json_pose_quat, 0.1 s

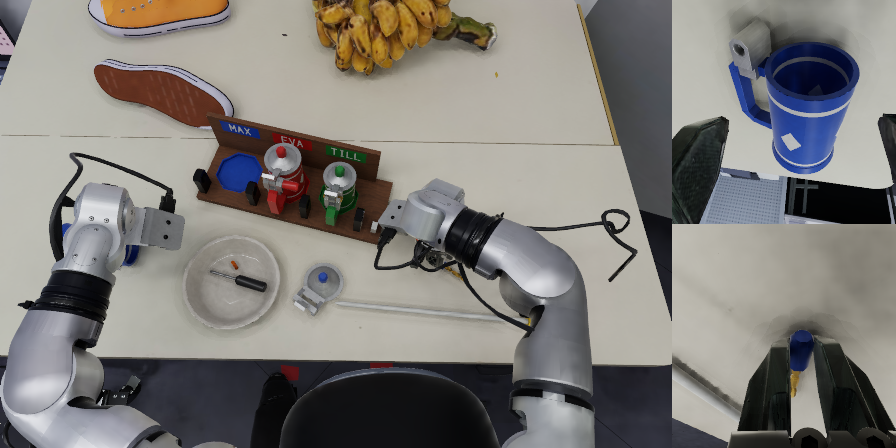R 293 -147 13, -11 -15 -98, 81 -58 0, 13. L 332 348 80, 19 36 -92, -98 11 -16, 81. Camera 79 30 678, 39 -2 -92, -5 -100 0
{"right": {"position": [0.293, -0.147, 0.013], "rotation": [0.044, 0.885, 0.456, -0.082], "gripper": 0.013}, "left": {"position": [0.332, 0.348, 0.080], "rotation": [0.194, -0.664, 0.719, 0.069], "gripper": 0.081}}

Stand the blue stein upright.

{"right": {"gripper": 0.000}, "left": {"position": [0.331, 0.363, 0.075], "rotation": [0.204, -0.664, 0.712, 0.101], "gripper": 0.082}}
